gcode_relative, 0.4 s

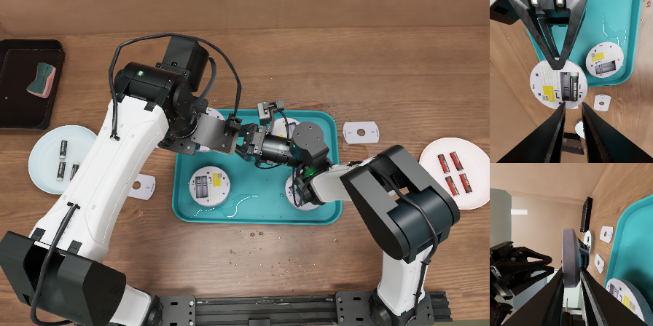R 355 79 148, 28 96 -2, 11 -5 -99, 23. L 340 139 196, 19 -3 -98, -94 27 -19, 23. Camera 63 35 809, 33 0 -94, -3 -100 -1

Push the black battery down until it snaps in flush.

T1 G91 G1 X0.0 Y0.0 Z0.0 A0.0 B0.0 C0.0 S0.0
T2 G91 G1 X4.4 Y1.6 Z-13.2 A-1.5 B3.0 C0.1 S6.9
